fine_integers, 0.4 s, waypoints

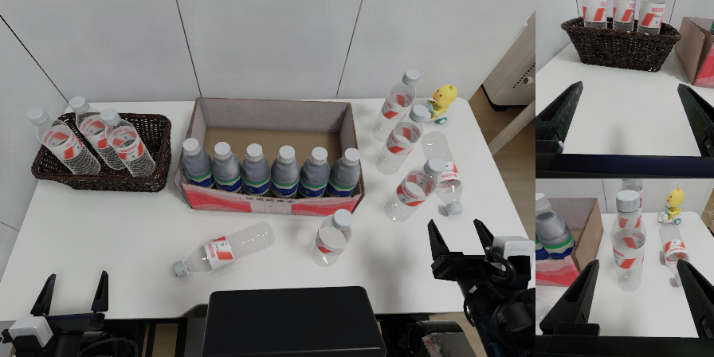R 168 -334 202, 98 -3 -18, -3 -100 -2, 74. L 120 336 113, 100 2 -2, 2 -100 6, 92. Camera -16 -10 708, 49 -1 -87, -3 -100 0
16824,-33394,20179,24039,-534,20116,7357,12013,33580,11255,22245,856,21813,9160

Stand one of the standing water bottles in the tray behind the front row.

24032,-32743,25106,26959,109,16305,6590,12013,33580,11255,22245,856,21813,9160
